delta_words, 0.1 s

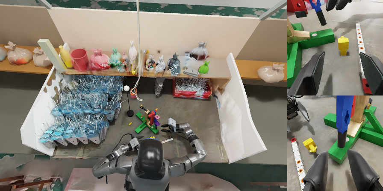R 138 1039 409, -92 38 9, 15 13 98, 27. L 8 1063 326, 87 22 45, 44 8 -89, 51. Camera 1120, 0 83 56, 100 -1 0

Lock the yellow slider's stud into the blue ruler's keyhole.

R right 5 down 1 away 4 tipnear 1 cw 1 tipright 1 close 1 L down 14 near 4 tipnear 5 ccw 1 tipright 1 open 1
